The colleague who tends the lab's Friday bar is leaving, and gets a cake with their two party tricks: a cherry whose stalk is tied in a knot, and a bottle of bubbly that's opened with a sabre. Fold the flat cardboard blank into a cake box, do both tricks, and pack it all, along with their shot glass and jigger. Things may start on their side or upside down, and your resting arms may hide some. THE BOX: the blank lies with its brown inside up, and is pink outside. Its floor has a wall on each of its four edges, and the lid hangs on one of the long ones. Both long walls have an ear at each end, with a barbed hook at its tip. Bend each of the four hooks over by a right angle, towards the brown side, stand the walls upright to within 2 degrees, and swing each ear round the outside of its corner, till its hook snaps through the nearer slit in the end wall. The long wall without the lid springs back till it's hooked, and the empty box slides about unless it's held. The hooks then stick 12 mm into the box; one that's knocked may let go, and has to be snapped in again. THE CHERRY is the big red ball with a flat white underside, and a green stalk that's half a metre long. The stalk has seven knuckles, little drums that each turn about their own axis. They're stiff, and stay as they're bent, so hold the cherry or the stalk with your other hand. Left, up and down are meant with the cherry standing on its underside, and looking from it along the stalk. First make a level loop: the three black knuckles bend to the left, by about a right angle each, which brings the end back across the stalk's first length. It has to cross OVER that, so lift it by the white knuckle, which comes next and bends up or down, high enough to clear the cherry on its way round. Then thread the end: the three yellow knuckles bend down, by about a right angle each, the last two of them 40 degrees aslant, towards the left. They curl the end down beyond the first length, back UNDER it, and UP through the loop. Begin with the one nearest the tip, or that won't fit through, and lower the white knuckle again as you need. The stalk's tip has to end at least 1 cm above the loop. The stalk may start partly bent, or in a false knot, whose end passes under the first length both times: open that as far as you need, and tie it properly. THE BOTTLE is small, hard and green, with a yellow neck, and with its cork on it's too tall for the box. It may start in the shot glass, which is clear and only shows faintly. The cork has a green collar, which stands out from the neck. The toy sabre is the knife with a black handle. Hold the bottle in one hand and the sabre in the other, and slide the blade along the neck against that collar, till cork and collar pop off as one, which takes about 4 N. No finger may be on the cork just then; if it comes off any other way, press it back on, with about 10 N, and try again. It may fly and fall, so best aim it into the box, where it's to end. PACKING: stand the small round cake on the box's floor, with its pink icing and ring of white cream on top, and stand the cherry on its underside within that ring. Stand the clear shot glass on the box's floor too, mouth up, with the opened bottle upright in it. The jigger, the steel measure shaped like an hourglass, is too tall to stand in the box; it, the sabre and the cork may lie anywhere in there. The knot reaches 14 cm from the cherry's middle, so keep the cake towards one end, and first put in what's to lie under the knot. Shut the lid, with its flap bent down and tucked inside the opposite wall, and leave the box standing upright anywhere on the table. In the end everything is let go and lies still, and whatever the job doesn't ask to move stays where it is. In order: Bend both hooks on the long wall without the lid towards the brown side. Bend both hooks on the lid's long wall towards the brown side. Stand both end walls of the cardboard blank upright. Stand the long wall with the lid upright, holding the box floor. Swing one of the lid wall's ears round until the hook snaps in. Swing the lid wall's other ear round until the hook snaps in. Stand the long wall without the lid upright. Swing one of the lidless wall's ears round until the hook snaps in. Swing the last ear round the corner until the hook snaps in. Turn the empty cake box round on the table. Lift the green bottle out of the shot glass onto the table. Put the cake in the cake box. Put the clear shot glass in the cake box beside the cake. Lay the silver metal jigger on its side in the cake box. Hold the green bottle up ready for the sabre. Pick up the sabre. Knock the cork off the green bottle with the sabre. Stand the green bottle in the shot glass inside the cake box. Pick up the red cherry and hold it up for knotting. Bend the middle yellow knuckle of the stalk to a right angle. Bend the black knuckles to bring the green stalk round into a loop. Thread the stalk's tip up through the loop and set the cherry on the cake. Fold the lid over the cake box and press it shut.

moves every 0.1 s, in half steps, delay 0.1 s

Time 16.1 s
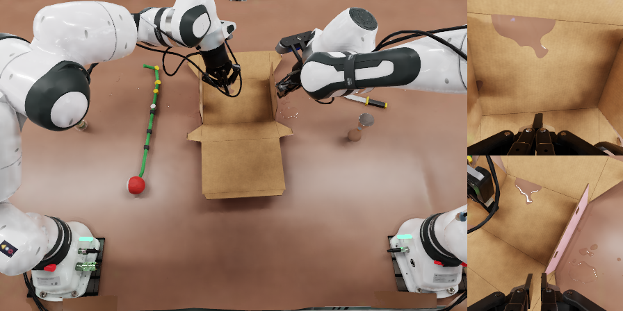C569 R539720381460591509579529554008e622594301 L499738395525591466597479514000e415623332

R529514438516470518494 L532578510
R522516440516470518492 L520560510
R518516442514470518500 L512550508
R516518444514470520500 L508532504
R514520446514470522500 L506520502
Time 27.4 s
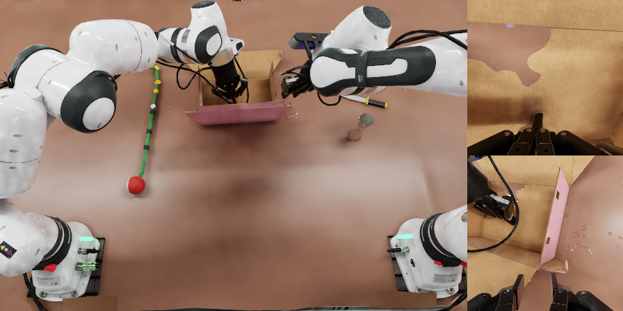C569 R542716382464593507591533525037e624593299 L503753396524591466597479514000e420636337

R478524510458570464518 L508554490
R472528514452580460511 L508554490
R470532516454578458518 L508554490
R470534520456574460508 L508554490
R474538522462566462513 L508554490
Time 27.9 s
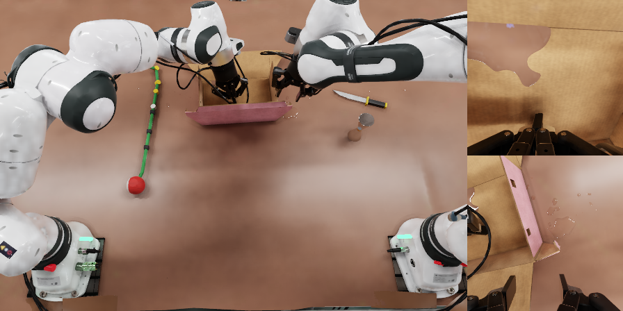C569 R541717380486599492596512475060e620596305 L503753396524591466597479514000e420636337

R476538522466560466506 L508554490
R480538522470550470510 L508554490
R482536520474542472505 L508554490
R484534516480532476506 L508554490
R484532514486524480500 L508554490
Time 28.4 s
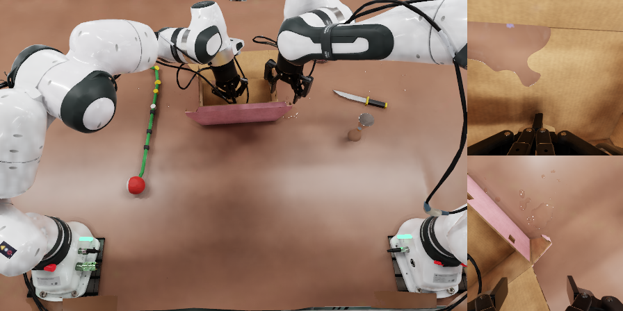C569 R539720381497597474581487443074e613603316 L503753396524591466597479514000e420636337

R484540510492516486500 L508554490
R488548508494510490500 L508554490
R490542506496504492500 L508554490
R492534506498502494500 L508554490
R490524506 L508554490
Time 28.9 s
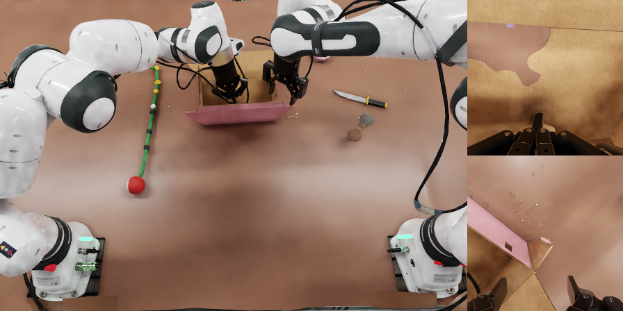C569 R538724382500595470575480437076e610607320 L503753396524591466597479514000e420636337

R490518506 L508554490
R490518506 L508554490
R490518506 L508554490
R492518506 L508554490
R494516506 L508554490
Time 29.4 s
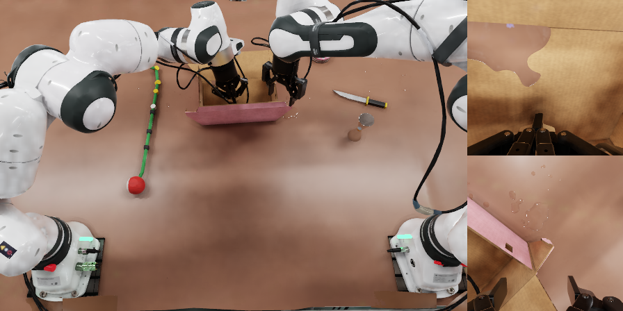C569 R538725382500595469575479437076e609608321 L503753396524591466597479514000e420636337

R496514506 L508554490
R496514506 L508554490
R496512504 L508554490
R496510504 L508554490
R498506504 L508554490
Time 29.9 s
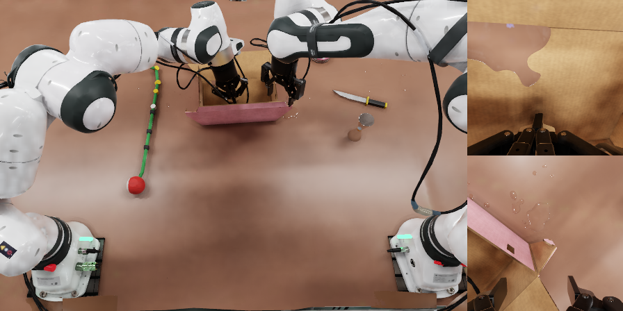C569 R537726382501595469574479436076e608609321 L503753396524591466597479514000e420636337

R500504504 L508554490
L508554490
L508554490
L508554490
L508554490
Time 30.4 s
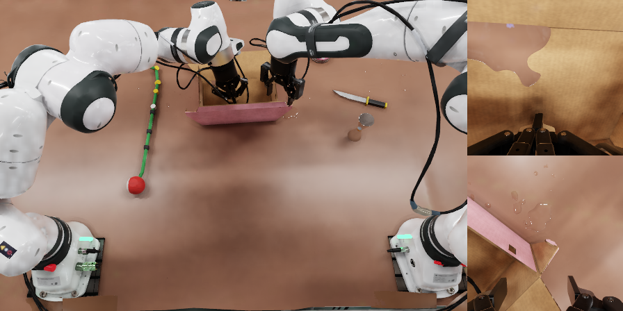C569 R537727383501595469574479436076e608609322 L503753396524591466597479514000e420636337

L508554490
L508554490
L508554490
L508554490
L508554490
R498518500 L508554490
R496538500498498498500 L508554490
R494558502 L508554490
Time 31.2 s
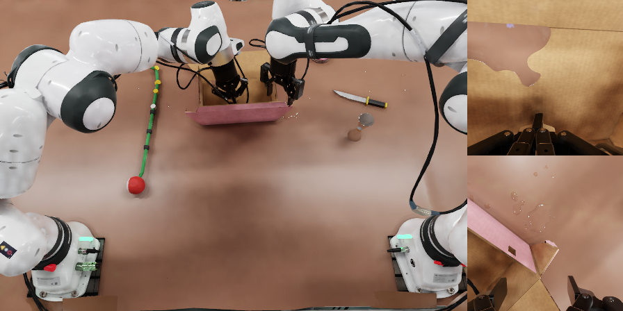C569 R537727383502595469574478437076e607610322 L503753396524591466597479514000e420636337

R494570504 L508554490
R496554518500500500483 L508554490
R502534532502500502483 L508554490
R498512540504500504472 L508554490
R494500542504498504487 L508554490
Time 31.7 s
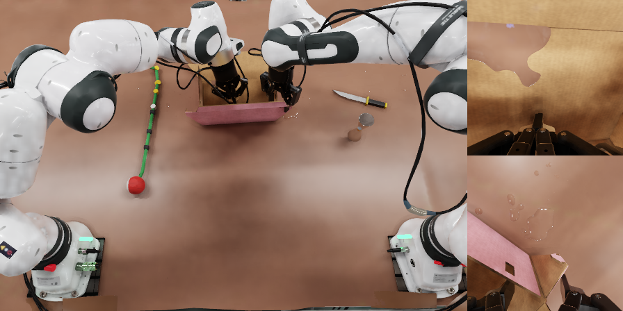C569 R538737384504594468573475437058e605615326 L503753396524591466597479514000e420636337

R492498540502498504488 L508554490
R492500538 L508554490
R494504538 L508554490
R496504540 L508554490
R496506536502496504500 L508554490
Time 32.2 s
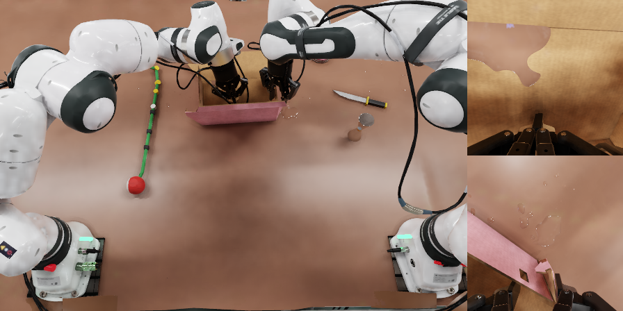C569 R537736389505594468573475437046e604617328 L503753396524591466597479514000e420636337

R494504530502496506500 L508554490
R494504520502496506500 L508554490
R496502514502496506500 L508554490
R496502512500496506500 L508554490
R496502510500496506500 L508554490
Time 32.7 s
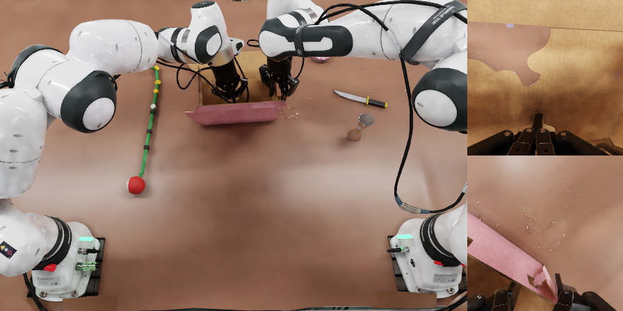C569 R537737391505595468573475436046e603619329 L503753396524591466597479514000e420636337

R496502510500496506500 L508554490
R496502510500496506500 L508554490
R496502510500496506500 L508554490
R496502510500496506500 L508554490
R496502510 L508554490
R496502506 L508554490
R494500500 L508554490
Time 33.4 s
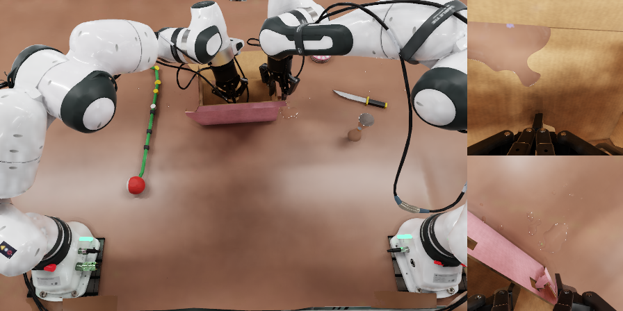C569 R537737393504595469574476438046e603619330 L503753396524591466597479514000e420636337

R494500496 L508554490
R492500496 L508554490
R492500496 L508554490
R492498496 L508554490
R492500496 L508554490
R492500496 L508554490
R492500496 L508554490
R492500496 L508554490
R492498496 L508554490
R492500496 L508554490
R494500496 L508554490
R494500496 L508554490
R494500496 L508554490
R494500496 L508554490
R492498488500484508500 L508554490
R492498482500468514500 L508554490
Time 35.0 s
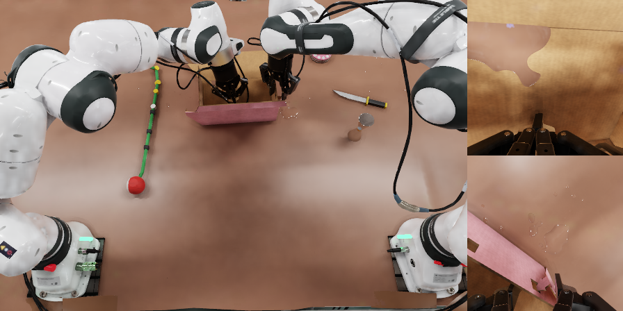C569 R537737393504595468575477438046e604619330 L503753396524591466597479514000e420636337

R496500474500454516495 L508554490
R502500470500448518495 L508554490
R506500466500446518492 L508554490
R506498464500446518500 L508554490
R508496460502442518494 L508554490
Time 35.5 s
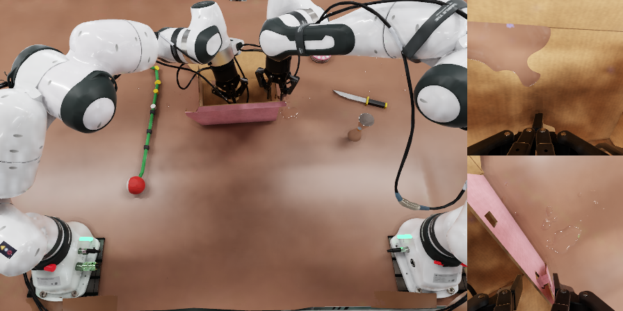C569 R535737390502595468594487467038e605619331 L503753396524591466597479514000e420636337

R508494456502440520500 L508554490
R508492462502442518491 L508554490
R510492468500444518493 L508554490
R510492474500462510493 L508554490
R508492476500478506500 L508554490
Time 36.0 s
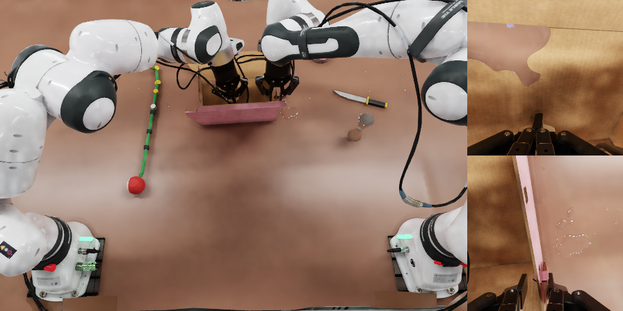C569 R535737388502595468600498499029e606618331 L503753396524591466597479514000e420636337

R506494480502490502486 L508554490
R506494480502494500486 L508554490
R504494482502496500473 L508554490
R502494482502498500485 L508554490
R500494482502500500487 L508554490
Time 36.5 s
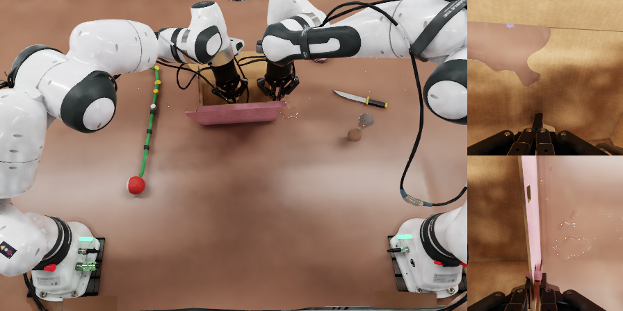C569 R536737388502595469600500506007e607618331 L503753396524591466597479514000e420636337

R498494482502500500494 L506554490
R498494482502500500494 L506528492
R498494482502500500494 L506504494
R498504482 L496462494
R498514482 L486420494
R504514484 L470372494
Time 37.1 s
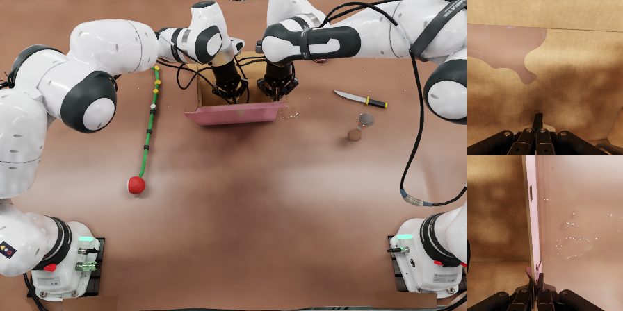C569 R535737387502595469600500506007e607618331 L504752397525591466597479514000e420633336

R508514484 L454334490
R510514486 L440342478496494508514
R510514486 L428366465496486512507
R510514486 L414416447494470524523
R510514486 L407454433492458534511
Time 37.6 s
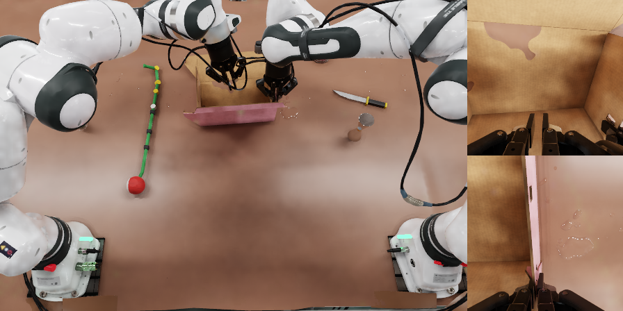C569 R535737387502595469600501507007e607618331 L499727398525591468596481520008e415622330

R510514486 L401480425492450540532
R510514486 L403488423494450544519
R510514484 L405488425496448544532
R510514484 L407486427496448544518
R510514486 L407488431498448542532
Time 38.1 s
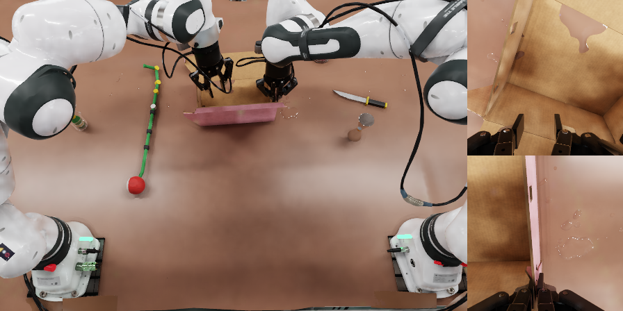C569 R535737387502595469600501507007e607618331 L488725389515594468587503549048e412612323

R510514484 L405490431498448544519
R510512484 L418510443498460534519
R510512484 L434528453500474526506
R510512484 L452526466500488516500
R510514484 L464518478502494510500
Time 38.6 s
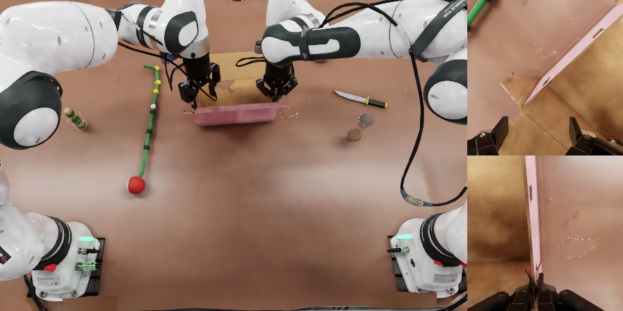C569 R535737387501595469600501506007e607618331 L478726381505594467568520570076e411607317

R510512484 L474506484502498508500
R510512484 L478498488504500506500
R510512484 L480496490504502506500
R510512484 L480496490504502506500
R510512484 L480496490504502506500
R510512484 L480496490504502506500
R510512484 L466508480504500508500
R510512484 L454518472506500512500
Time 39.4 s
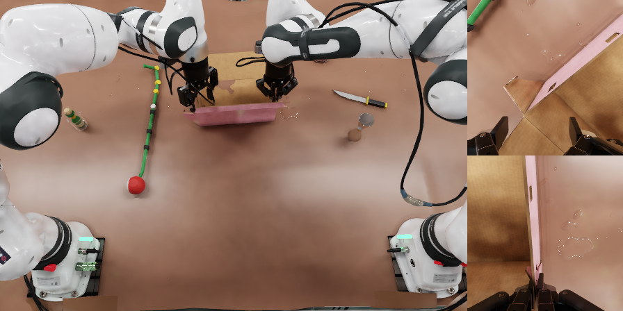C569 R535737387501595469600501506007e607618331 L476729380504594467567522571076e411607317

R510512484 L458534472506500510500
R510512484 L466544476504502506500
R510512484 L472532488504510502489
R510512484 L472518500502518498489
R510512484 L478506504502536492481
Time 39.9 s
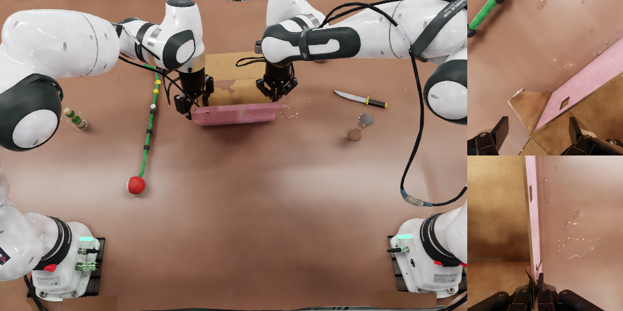C569 R535737387501595469600501506006e607618331 L472735377501595469566523572071e411607316

R510512484 L482502506502550488491
R510512484 L486502504500560484484
R510512484 L488502504500562482491
R510512484 L490500504500566482483
R510512484 L492500506500568480491
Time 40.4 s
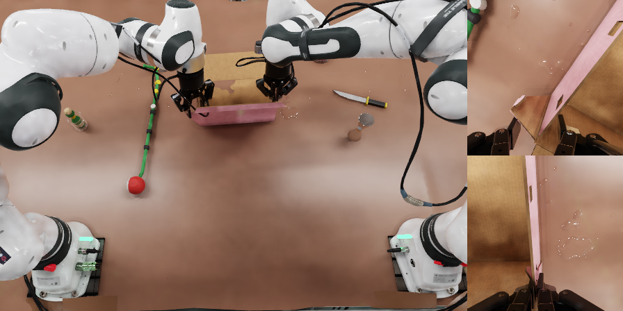C569 R535737387501595469600501506006e607618331 L471736378500595470587515546048e410607317

R510512484 L494500508500574478480
R510512484 L496500510500578476489
R510512484 L496500510500558482489
R510512484 L498500510500536490500
R510512484 L498500508500520496486
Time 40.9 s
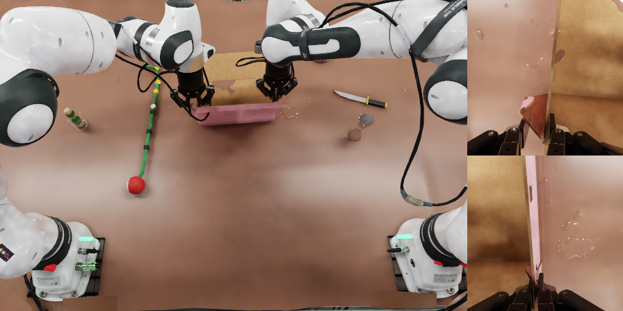C569 R535737387501595469600501506006e607618331 L470735378500595470599504513028e409607318

R510512484 L498502508500512498486
R510512484 L498502508500510498473
R512512484 L496502506498508498485
R512512484 L496502506498508498486
R518512484 L490504504496506500494
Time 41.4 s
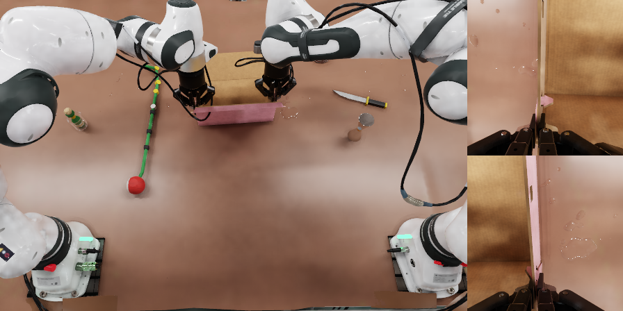C569 R534737387501595470600501507007e607618331 L471735379500596471600503509007e409607318

R518512484 L490504504496506500494
R518512484 L490504504496506500494
R518512484 L490504504496506500494
R518512484 L490504504496506500494
R518512484 L490504502496506500494
R518512484 L490502502
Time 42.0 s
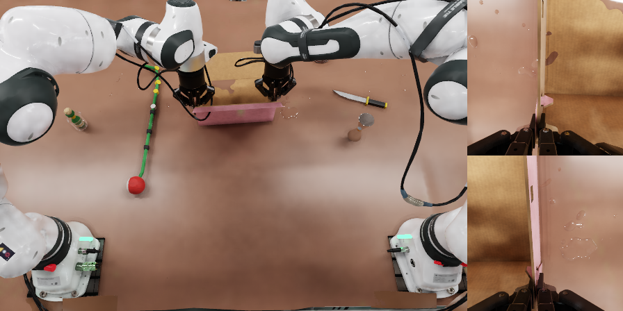C569 R534737387501595470600502507007e607618331 L471735379500596471600502508007e409607319

R520512484 L492502500
R520512484 L492502500
R520512484 L492502500
R520512484 L492502500
R520512484 L492502500
R520512484 L492502498
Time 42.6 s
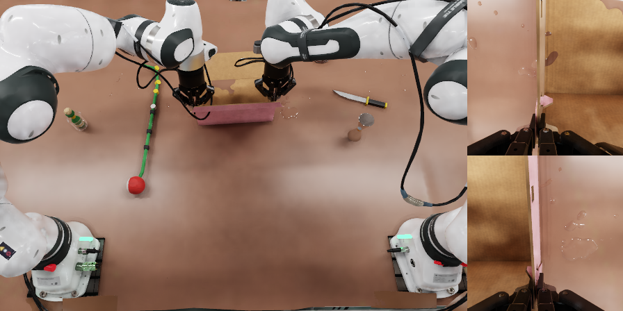C569 R534737387500595470600502507007e607618331 L471735379500595470600502507007e408607319

R520512484 L492502498
R520512484 L492502498
R520512484 L492502498
R520512484 L492502498
R520512484 L492494498500500502524
R520512484 L492486498500500502524
R520512484 L494468498500500502524
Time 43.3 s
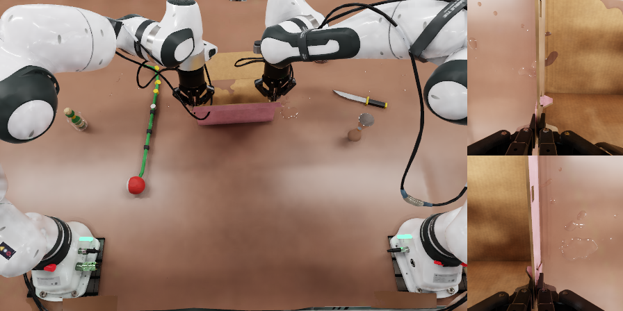C569 R534737387500595470600502507007e607618331 L470735379499595469600503506019e408607319

R520512484 L504448498502498498512
R520512484 L514432498
R520512484 L516418494
R520512484 L518406522498468498500
R520512484 L520396550492438498500
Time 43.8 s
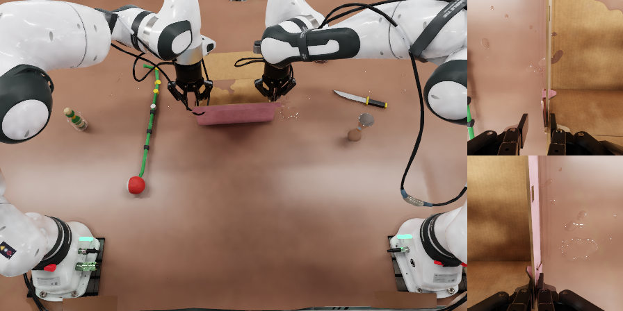C569 R534737387500595470600502507007e607618331 L469729381498595469600504506030e407606319

R520512484 L525404596486410498509
R520512484 L533416628482396496509
R520512484 L541444656480392496512
R520512484 L553470674480392496500
R520512484 L561504683478392496507
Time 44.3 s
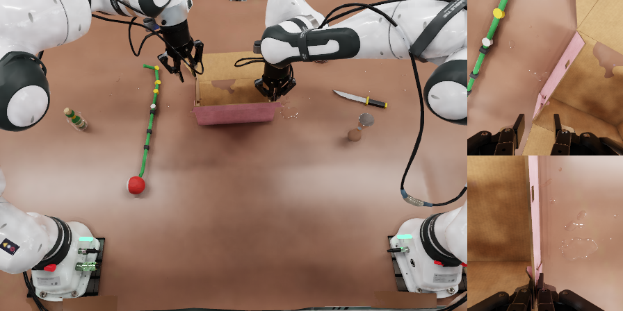C569 R534737387500595470600502507007e607618331 L467713400514593465583508554041e404610325

R520512484 L566526685478392496500
R520512484 L565554671478392496500
R520512484 L563572659478394496500
R520512484 L557598624480396496500
R520512484 L555614600482396496500
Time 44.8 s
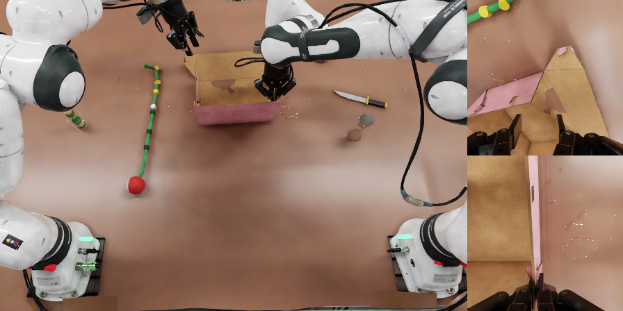C569 R534737387500595470600502507007e607618331 L469722431535589470533519593047e405629342

R520512484 L564612557488422496500
R520512484 L572600523492448496500
R520512484 L566554507496468494500
R520512484 L560514502500478494500
R520512484 L548486504500484494500
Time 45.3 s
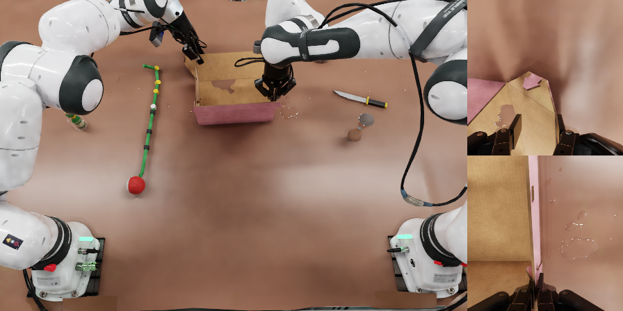C569 R534737387500595470600502507006e607618331 L474745439543587478499525597047e407642348

R520512484 L540474506500486494500
R520512484 L536474506500486494500
R520512484 L536476504500486494500
R520512484 L534476504500488494500
R520512484 L534476504500488494500
R520512484 L534476504500488494500
R520512484 L530486502502488496500
R520512484 L526494500506490496500
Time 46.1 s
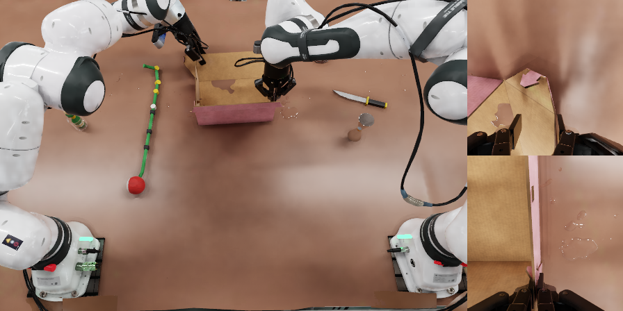C569 R534737387500595470600502507006e607618331 L475745439544587479498525597046e408643347

R520512484 L518506494508492500500
R520512484 L510516488508494500500
R520512484 L508510484506496500500
R520512484 L508500486
R520512484 L508490488
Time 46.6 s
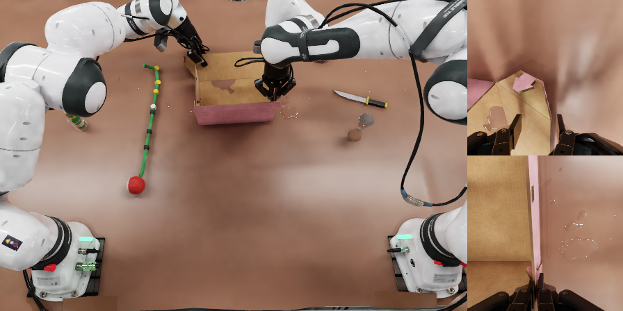C569 R534737387500595470600502507006e607618331 L476749439543588482496522597046e409643347

R520512484 L510484490
R520512484 L510482490
R520512484 L510484490
R520512484 L510484490
R520512484 L510486490
R520512484 L510486490
R520512484 L520474482506498502490
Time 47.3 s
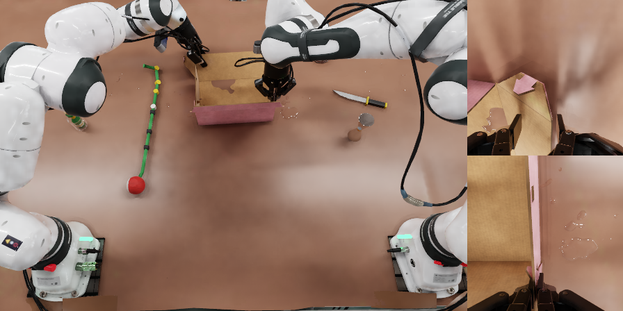C569 R534737387500595470600502507006e607618331 L476749440544588483495522598046e409642346

R520512484 L528464470508500506490
R520512484 L526456458512502514486
R520512484 L518454450512502522495
R520512484 L507460438512500526500
R520512484 L499466428510500530500
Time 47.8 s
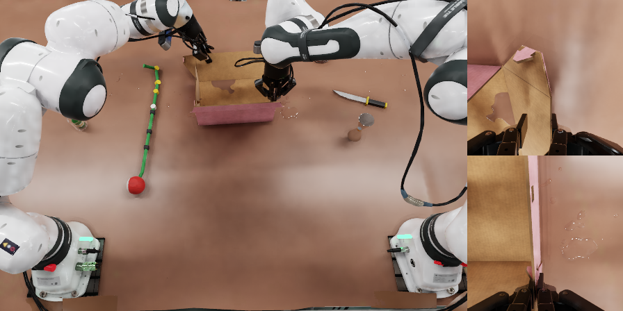C569 R534737387500595470600502507006e607618331 L480742437540591489497513599032e413635341

R520512484 L493474422510498530500
R520512486 L489480418510498532500
R520512486 L487488416510498532500
R520512486 L487492414512498532500
R520512486 L487500434510496524468
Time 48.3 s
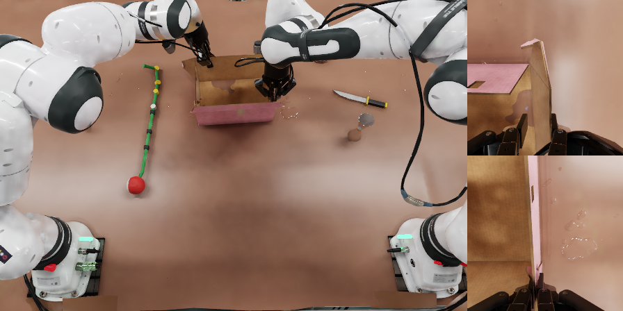C569 R534737387500595470600502507006e607618331 L482735427524597497497504600032e417623330

R520512486 L486504456510496516468
R520512486 L484506476506496510469
R520512486 L484508488502496508486
R520512486 L488506488500496508500
R520512486 L488506490500498508500
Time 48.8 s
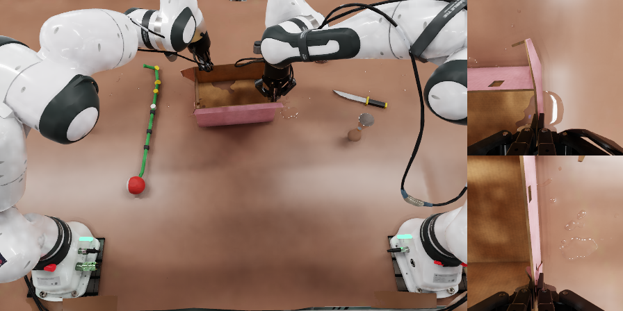C569 R534737387500595470600502507007e607618331 L481735421519598502496499600004e419618324

R520502486498502496524 L490510496500498508500
R520490486498502496524 L490516500500498508496
R520474486498502496524 L490516500500498508496
R516452490498502496511 L490514500500498508496
R514432494 L490514500500498508496
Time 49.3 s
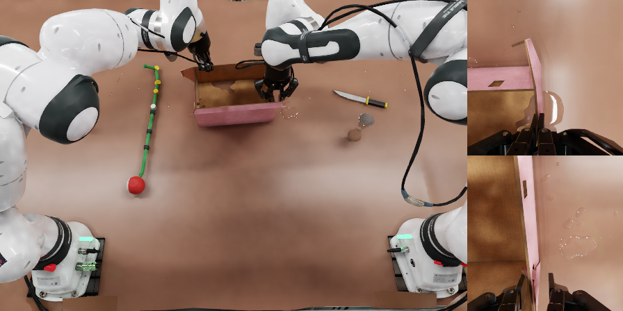C569 R534738386501595469600501507030e607617330 L481735421519598502496499600004e419618324

R514418494 L490514500500498508496
R508424540510474502514 L490514500500498508496
R501436586520448508515 L490514500500498508496
R495448626528426512528 L490514500500498508496
R491460644530416512515 L492514500500498506496
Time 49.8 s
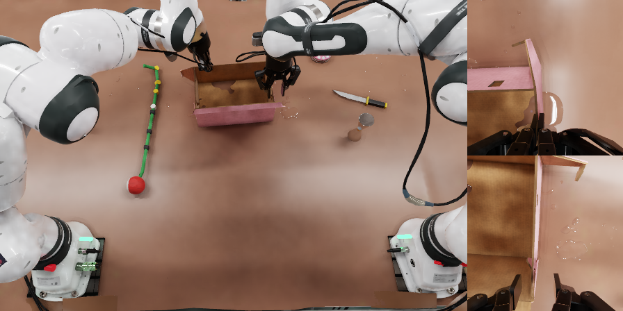C569 R535729392503597476598502522044e608615329 L481735421518598502496499600004e419618324

R485472656532412514527 L492514500
R479480662532410514515 L494514500
R481508628524430512517 L492514500
R483532594516450508500 L494514500
R488532556508472504500 L494514500
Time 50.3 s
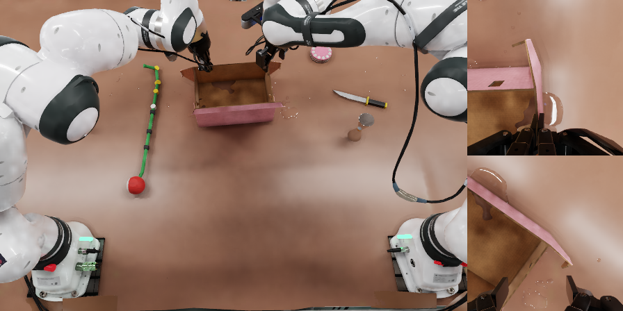C569 R534725417501600497573501568075e607620333 L481735421517598502496499600004e419618324

R490520532506486502500 L494514500
R490500520504492500500 L494514500
R494488514 L494514500
R496482514 L494514500
R498484512 L494514500
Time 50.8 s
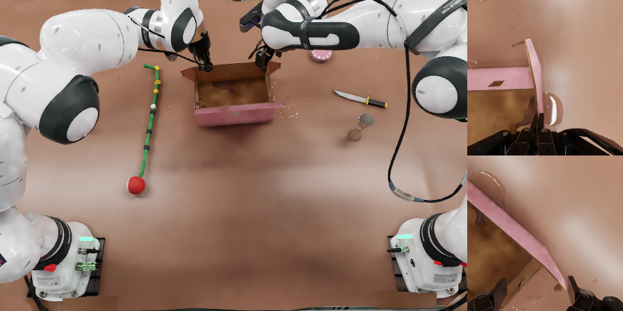C569 R532730421500600499567501574076e607624336 L481735421517598502496499600004e419618324

R500486512 L494514500
R500488510 L494514500
R500488510 L494514500
R500488510 L494514500
R500488510 L494514500
R500488510 L494514500
R500490508 L494514500
R500492504 L494514500
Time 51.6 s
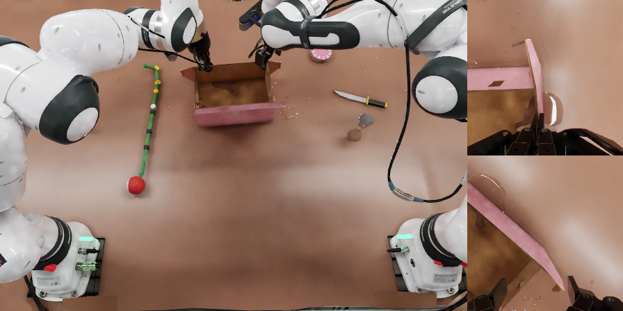C569 R532729422500600501567500574076e606624336 L481735421517599502496499600004e419618324

L494514500
L494514500
L494514500
R502504498 L494514500
L494514500
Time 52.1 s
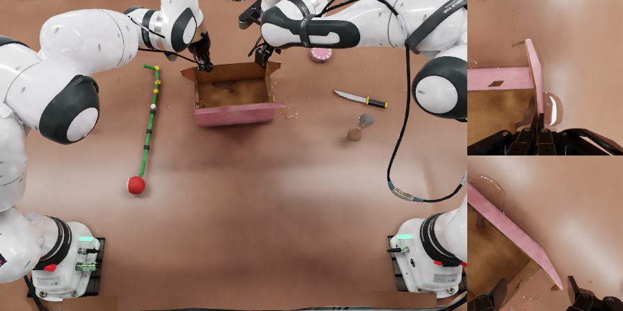C569 R532728422500600501566499575076e606624336 L481735421517599502496499600004e419618324

L494514500
L494514500
L494514500
L494514500
R492514502498498500500 L494514500
R484530502498494500500 L494514500
R484546502 L494514500
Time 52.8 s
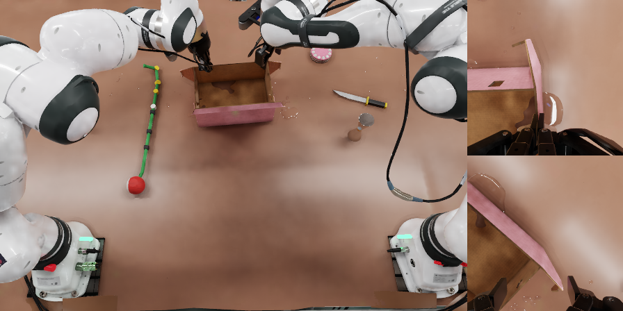C569 R532729422501600500566500575076e606625337 L481735421517599502496499600004e419618324

R488558504 L494514500
R496544496502508502488 L494514500
R498526490504518502488 L494514500
R500508492504538502480 L494514500
R502500492504552500491 L494514500
